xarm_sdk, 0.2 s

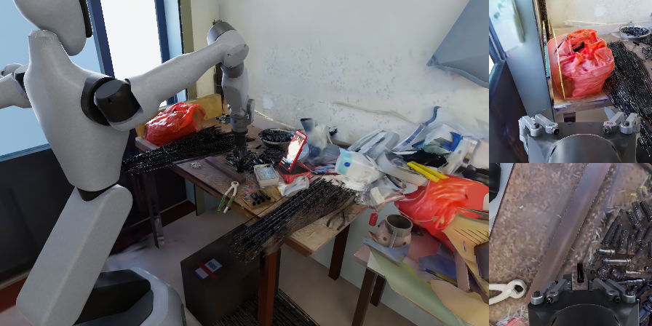R 497 -270 4, 0 0 -100, 99 17 0, 20. L 300 437 220, 74 -33 -58, -40 -92 1, 90. Camera -518 -931 681, 75 47 -47, 53 -85 0
right.set_servo_cartesian([496.7, -270.4, 3.7, -179.9, 0.2, 99.6])
right.set_gripper_position(188)
left.set_servo_cartesian([299.7, 437.5, 219.7, 179.0, -54.4, -22.7])
left.set_gripper_position(850)

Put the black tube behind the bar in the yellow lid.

right.set_servo_cartesian([497.0, -271.1, -2.0, -180.0, 0.2, 99.4])
right.set_gripper_position(178)
